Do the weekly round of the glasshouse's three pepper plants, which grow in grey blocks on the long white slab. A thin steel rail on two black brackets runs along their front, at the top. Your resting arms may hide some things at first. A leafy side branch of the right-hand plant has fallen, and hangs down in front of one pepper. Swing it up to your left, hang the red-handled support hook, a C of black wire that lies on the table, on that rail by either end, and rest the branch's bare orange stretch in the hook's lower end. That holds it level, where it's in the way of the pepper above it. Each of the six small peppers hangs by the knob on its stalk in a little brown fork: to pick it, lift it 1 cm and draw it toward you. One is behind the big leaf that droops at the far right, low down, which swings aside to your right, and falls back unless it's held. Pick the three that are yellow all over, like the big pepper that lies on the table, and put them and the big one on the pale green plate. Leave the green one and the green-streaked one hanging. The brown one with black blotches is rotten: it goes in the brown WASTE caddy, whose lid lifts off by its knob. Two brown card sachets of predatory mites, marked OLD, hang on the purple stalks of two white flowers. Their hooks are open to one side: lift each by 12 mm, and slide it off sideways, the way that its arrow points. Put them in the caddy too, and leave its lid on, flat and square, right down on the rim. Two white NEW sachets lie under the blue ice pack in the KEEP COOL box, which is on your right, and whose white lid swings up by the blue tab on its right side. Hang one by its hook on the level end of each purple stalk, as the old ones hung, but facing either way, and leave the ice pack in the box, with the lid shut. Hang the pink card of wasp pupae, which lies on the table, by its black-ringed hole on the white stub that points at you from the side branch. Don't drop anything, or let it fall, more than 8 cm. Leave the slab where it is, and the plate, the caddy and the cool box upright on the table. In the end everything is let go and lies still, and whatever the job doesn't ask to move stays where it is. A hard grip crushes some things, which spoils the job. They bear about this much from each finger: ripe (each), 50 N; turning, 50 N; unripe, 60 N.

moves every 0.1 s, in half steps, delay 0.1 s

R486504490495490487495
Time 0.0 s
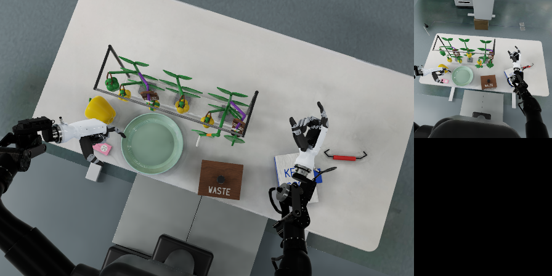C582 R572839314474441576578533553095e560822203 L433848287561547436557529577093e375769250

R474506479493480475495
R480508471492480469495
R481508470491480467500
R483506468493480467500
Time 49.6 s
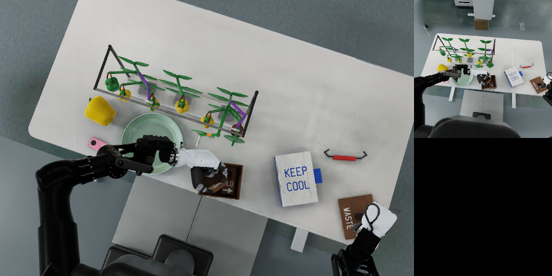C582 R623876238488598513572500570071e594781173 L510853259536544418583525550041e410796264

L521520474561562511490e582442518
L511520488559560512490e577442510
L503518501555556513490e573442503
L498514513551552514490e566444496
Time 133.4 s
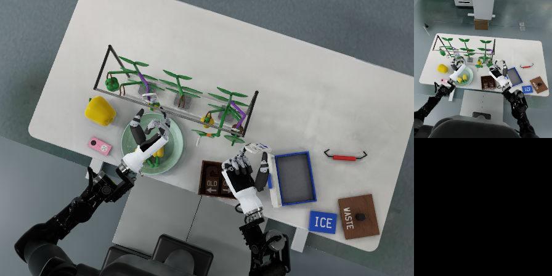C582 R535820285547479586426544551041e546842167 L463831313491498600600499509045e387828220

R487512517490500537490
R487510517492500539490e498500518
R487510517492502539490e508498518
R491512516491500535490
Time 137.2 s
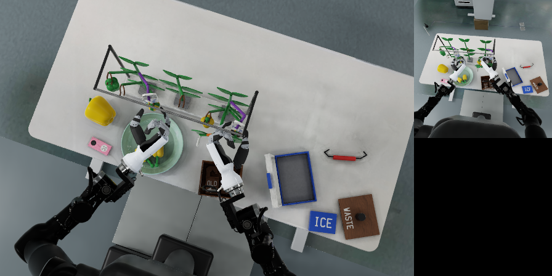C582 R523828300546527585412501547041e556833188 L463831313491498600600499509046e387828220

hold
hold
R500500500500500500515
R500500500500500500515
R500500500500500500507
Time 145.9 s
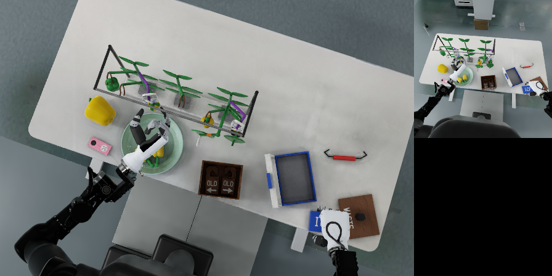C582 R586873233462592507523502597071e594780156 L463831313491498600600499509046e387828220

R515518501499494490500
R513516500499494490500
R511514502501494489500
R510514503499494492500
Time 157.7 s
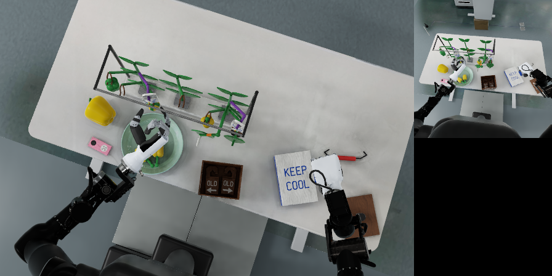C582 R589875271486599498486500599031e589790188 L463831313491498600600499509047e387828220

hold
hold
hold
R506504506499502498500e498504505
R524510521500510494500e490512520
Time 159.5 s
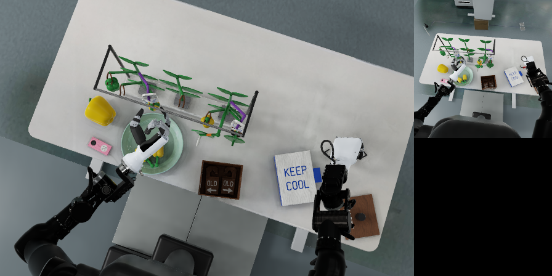C582 R608880285509600498525499597031e575801206 L463831313491498600600499509047e387828220

R497552499500500500491
R495548498
R489530499
R494514502
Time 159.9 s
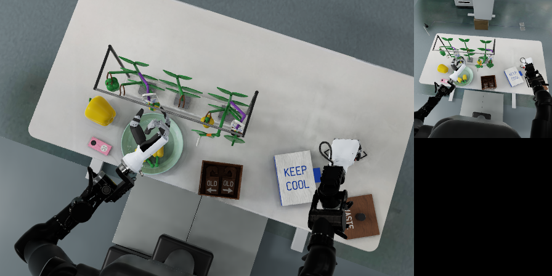C582 R609887285509600498525499597028e570806208 L463831313491498600600499509047e387828220

R498510501
R498506501500498500487
R498506501500498500487
R500504500500500500484
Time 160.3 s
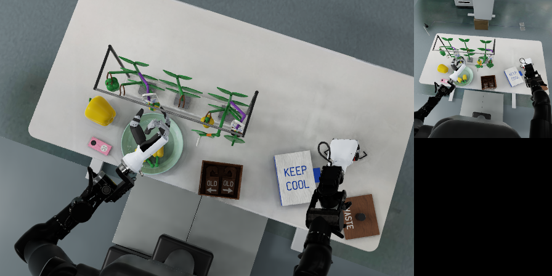C582 R608888285509600498524499597017e568807208 L463831313491498600600499509047e387828220

R498502501500500500488
R498502501500500500491
R498502501500500500491
R497502499500500500491
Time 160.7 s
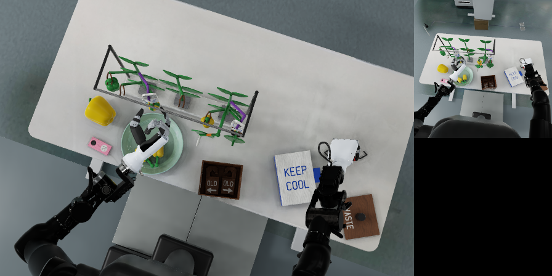C582 R608889285509600499525499597013e568807208 L463831313491498600600499509047e387828220

R497482499
R499460498
R509444501
R511442502
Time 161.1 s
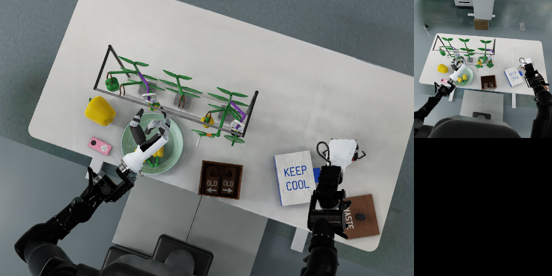C582 R607885285508600498524500597013e572804207 L463831313491498600600499509047e387828220

R508464504
R508484504
R504496501
R504496501
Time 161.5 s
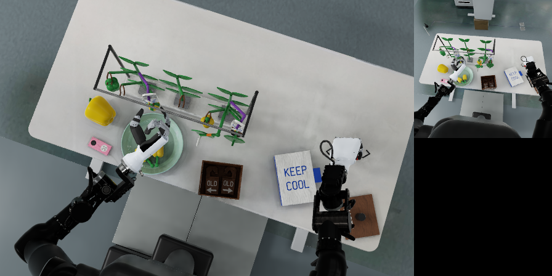C582 R608879285509600498524500597013e576799205 L463831313491498600600499509047e387828220

R504496501
R503496501
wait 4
R472490499498498513491
R444480498499496528491
R456478500501496523491
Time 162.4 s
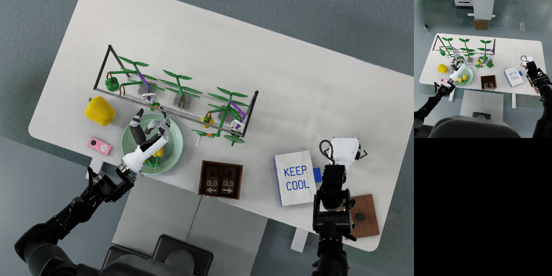C582 R603878285501600498524502597013e577798204 L463831313491498600600499509047e387828220

R462476494500496519491
R446472491498494526491
R449472494500494523491
R452472491500496523491
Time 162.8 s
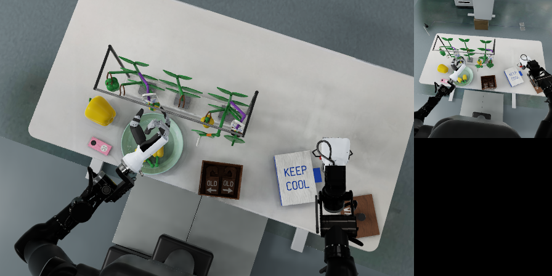C582 R593873284484599497519506598013e581794200 L463831313491498600600499509047e387828220

R444470490498496526491
R448470490500496523491
R446472491500494523491
R443472488499494528491
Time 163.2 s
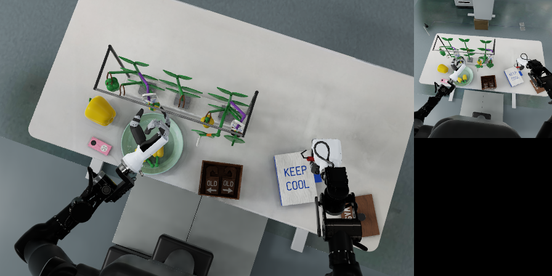C582 R581867282466594496515510598013e584791197 L463831313491498600600499509047e387828220

R448472490498496526491
R448474490498496524491
R442472490499496528491
R448476490500496523491
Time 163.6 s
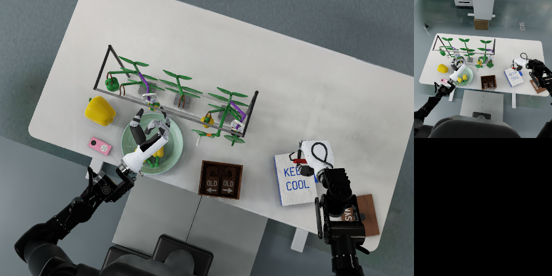C582 R569861280448585493509513599013e586790195 L463831313491498600600499509047e387828220

R451478487500496523491
R441474488500496530491
R452480489498498524491
R451480487500496523491
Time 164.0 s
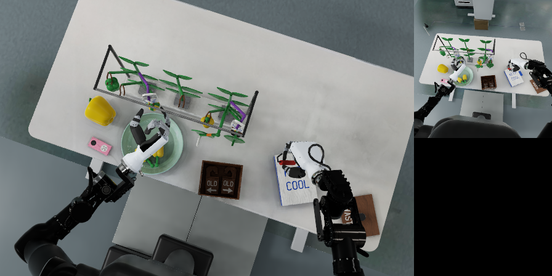C582 R557855279433574492504515599013e587790193 L463831313491498600600499509047e387828220

R443474488499496528491
R450480490500496523491
R447480488500494523491
R440474487499494528491
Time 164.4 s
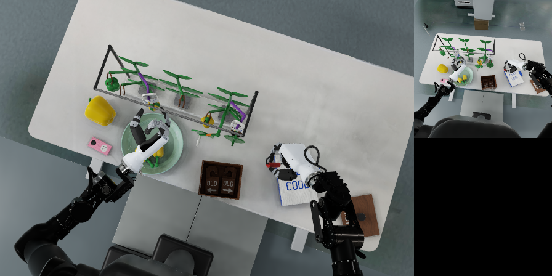C582 R546850277421560489498515599013e587791192 L463831313491498600600499509047e387828220

R446476489500496525491
R443478488500494525491
R437476488499494528491
R441478488498494526491
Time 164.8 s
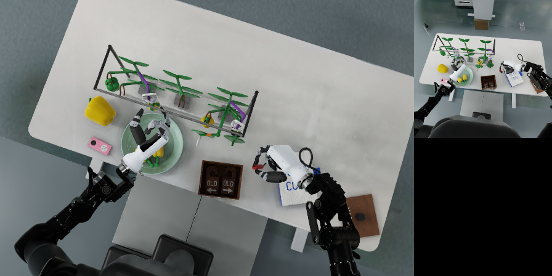C582 R535844274411544487492514599013e587794192 L463831313491498600600499509047e387828220

R441478488498494526491
R439478489498494526491
R443480488500494523491
R466488493501496515491
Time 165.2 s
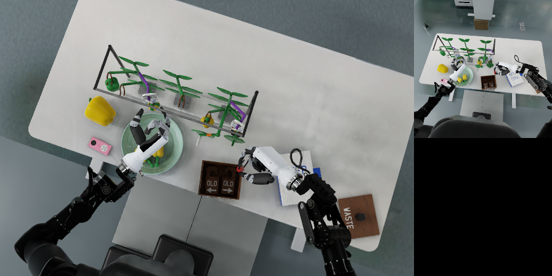C582 R523839272405527483486513598013e585797192 L463831313491498600600499509047e387828220

R473490495499498511491
R471488495498498513491
R470490493498496513491
R475492496499498511491
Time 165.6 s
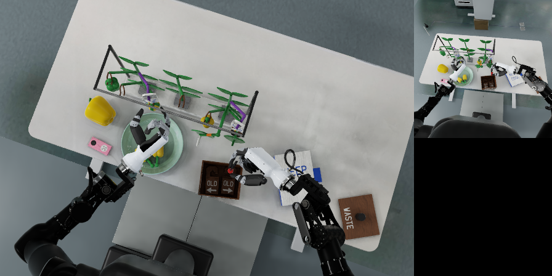C582 R517836271403518481483512598013e585799193 L463831313491498600600499509047e387828220

R482492496499498509491
R484494497500498506491
R486496496500498506491
R486494496500500506491
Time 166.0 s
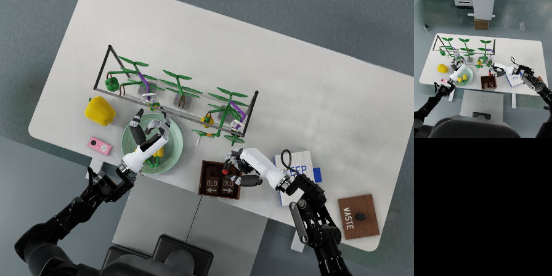C582 R514834271403512480481511598013e584801193 L463831313491498600600499509047e387828220

R487494498500500506491
R489498499
R493500498499498503491
R496498499
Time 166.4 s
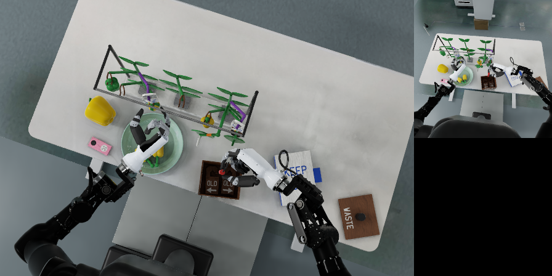C582 R511833270403509479480510597013e583801193 L463831313491498600600499509047e387828220

hold
hold
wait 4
L532508476501512504500e502502499
L608530408505540513500e508506499
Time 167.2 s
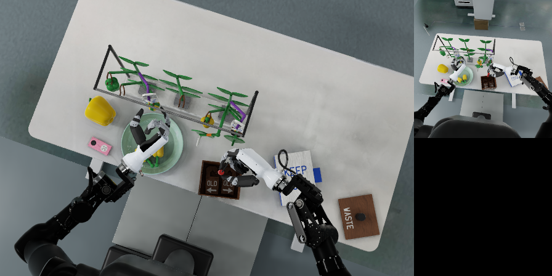C582 R511833270403508479480511597013e583801194 L464831312493498600600500507047e387829220

L676550323505572520500e512508498
L684552270505586520500e516510497
L642542272505580515500e514510497
L581524341503552508500e510506499
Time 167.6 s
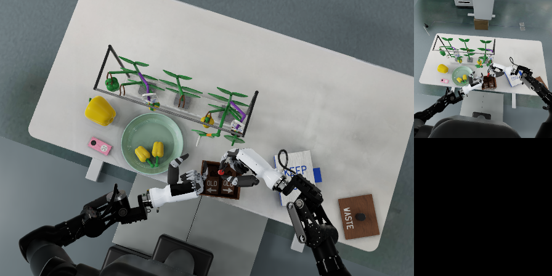C582 R511833270403508479480511597013e583801194 L497842273544497590589515457047e389830220

L530506439501520502500e504502501
L506496492
L501496502
hold
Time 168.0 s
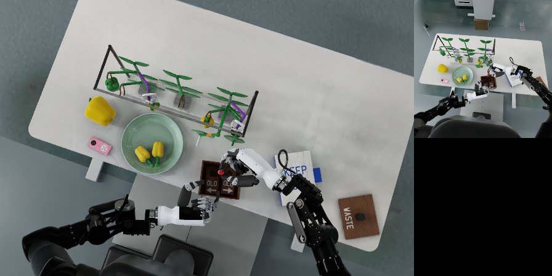C582 R511833270403508479480511597013e583801194 L504844259558498581581517443047e390830220

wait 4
L507500508500500500493
L512500517500500500493
L513498521
L512498515
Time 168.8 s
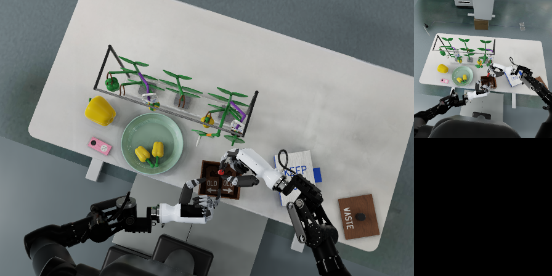C582 R511833270403508479480511597013e583801194 L505844261558498581580517443045e392831221

L511498513500500500492
L511500513500500500492
L511500513
L510498511
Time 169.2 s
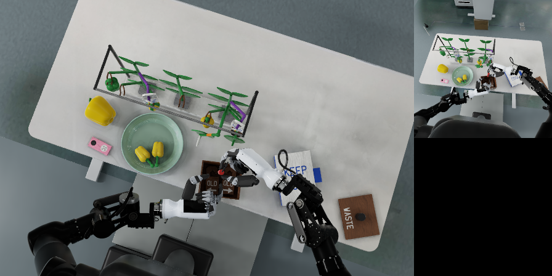C582 R511833270403508479480511597013e583801194 L507844264558497581580517443037e394831223

L508498512
L508500510
L506500506
L506498504500500500492
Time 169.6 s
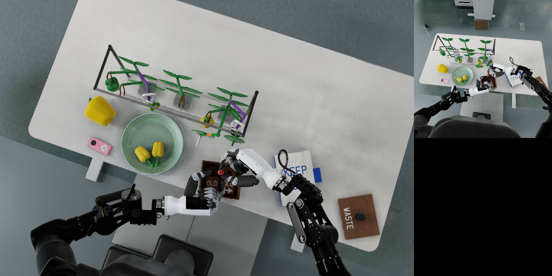C582 R511833270403508479480511597013e583801194 L509844266558497581580517443037e396832225

L504500507500500500492
L504500507
L506500506
L506500506
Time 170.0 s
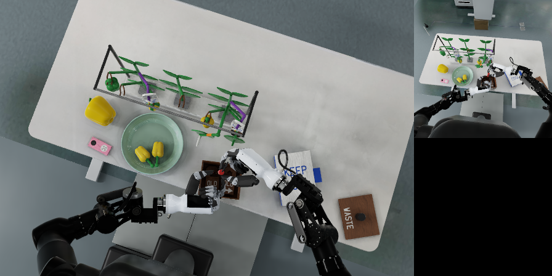C582 R511833270403508479480511597013e583801194 L510844267558497581580517443030e397832226

L504500507
L504500507
L506500506
L506498506
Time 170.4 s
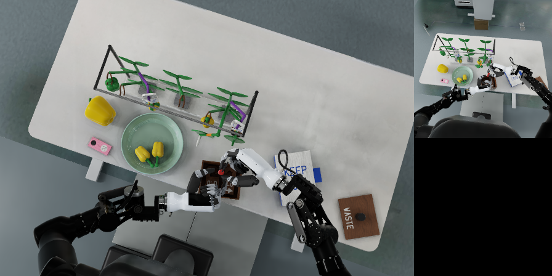C582 R511833270403508479480511597013e583801194 L511844269558497581580517443030e398832227

L504498505
L504500505
L506502506
L506500504
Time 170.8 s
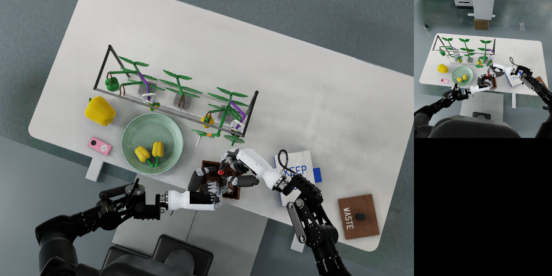C582 R511833270403508479480511597013e583801194 L512844270558497581580517443030e398832227

L503498501500500500473
L500500500500500500473
L501500502500498500491
L501500502500498500491
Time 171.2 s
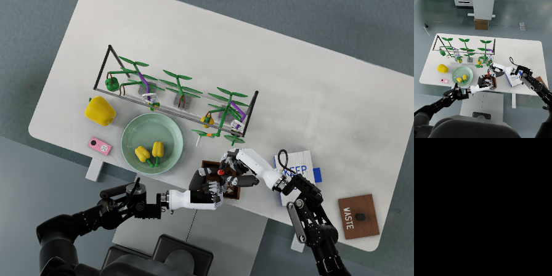C582 R511833270403508479480511597013e583802194 L512844270558497581580517443013e399832228

L500500500500500500491
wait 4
R499502498501500502518
R500502500501500502518
R500500500500500500511
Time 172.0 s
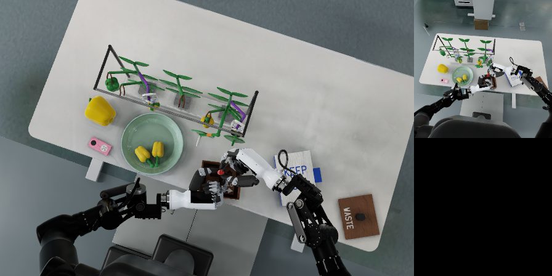C582 R511833270403508479480510597016e583802194 L512844270558497581580517443013e399832228

R498498501500500500505
hold
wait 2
R520498504
R534498507
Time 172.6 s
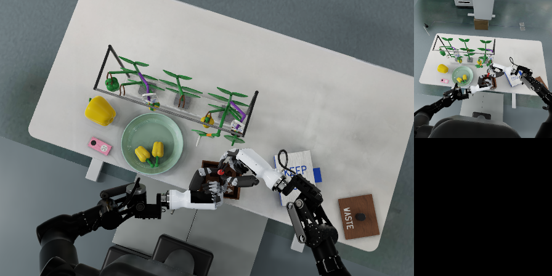C582 R511833270403508478479510597021e583802194 L512844270558497581580517443013e399832228

R539498510
R523498505
R519500506499502498514
R518500504500500500514
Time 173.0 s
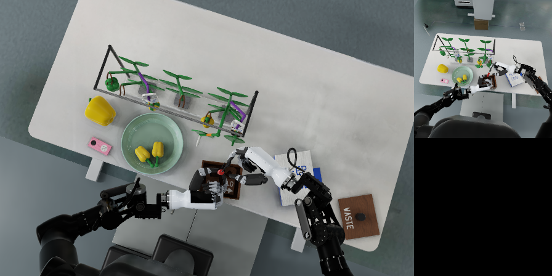C582 R517833271403508479480510597024e584801194 L512844270558497581580517443013e399832228

R520500504500500500508
R516500503
R514500504
R514500504
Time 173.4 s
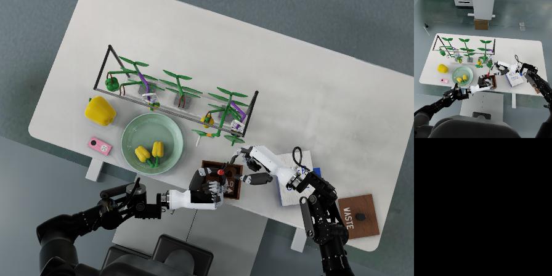C582 R520832272403507479480510597031e584800194 L512844270558497581580517443013e399832228

R514500504
R511500502
R507500502
hold
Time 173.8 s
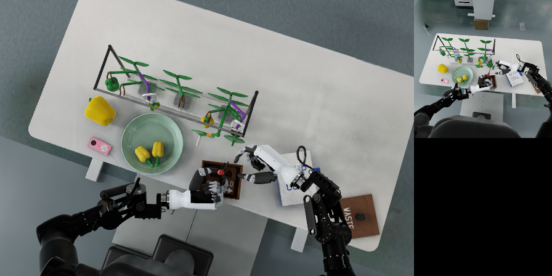C582 R523832273402507479480510597031e584800194 L512844270558497581580517443013e399832228

hold
hold
R505516513503506497500e496510499
R521546548509522489500e487536498
R546582577513542483500e475562494
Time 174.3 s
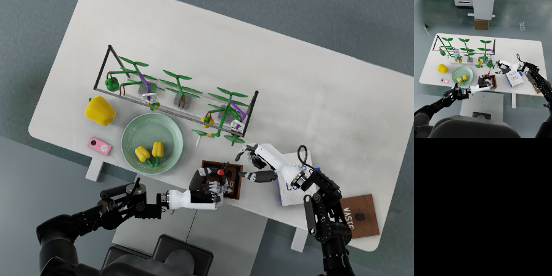C582 R524834276402511484485508598031e583802194 L512844270558497581580517443013e399832228

R563604580511552482500e466576486
R568604561506550485500e464572483
R547576533502534493500e474550486
R517538507497514499500e487522492
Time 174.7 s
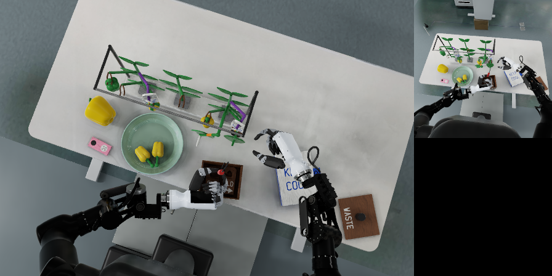C582 R538852291405524518519499598031e577814192 L512844270558497581580517443013e399832228

R503508501
hold
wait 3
L486492532498486494491e499504492
L452480588492458484491e499508479
